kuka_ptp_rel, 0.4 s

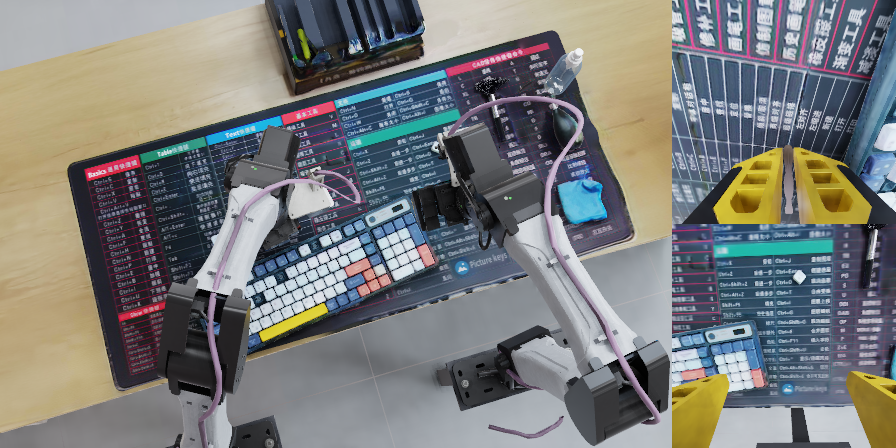R joints 8 74 61 -59 3 8, 271 -219 141, 31 0 -95, 0 -100 0, 94. L joints -29 119 87 -58 0 50, 334 62 25, -1 1 -100, -98 -18 1, 9. Camera 53 43 1223, 21 -7 -98, -28 -96 0

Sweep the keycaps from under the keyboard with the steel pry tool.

L: PTP_REL {A1 0.32, A2 -0.76, A3 7.94, A4 -9.00, A5 0.04, A6 -6.75}
L: GRIP(0.0)
